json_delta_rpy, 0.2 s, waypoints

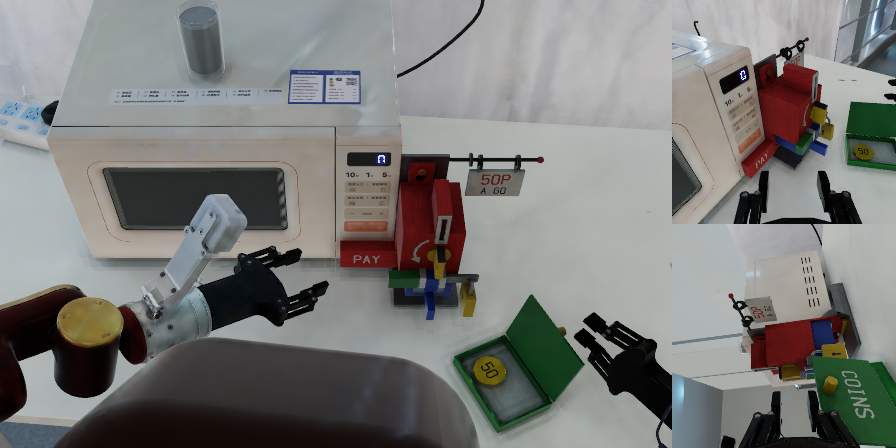R 474 -290 124, 73 68 3, -6 11 -99, 26. L 483 57 192, 63 -71 -32, -76 -65 -5, 47. Camera -46 -22 939, 63 5 -78, 8 -100 0

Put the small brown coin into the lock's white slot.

{"right": {"position": {"x": 7.3, "y": 6.9, "z": 32.6}, "rotation": {"roll": -6.2, "pitch": -4.8, "yaw": 3.5}, "grip": 0.37}, "left": {"position": {"x": -0.7, "y": -48.5, "z": -12.2}, "rotation": {"roll": 4.5, "pitch": 2.3, "yaw": -7.0}}}
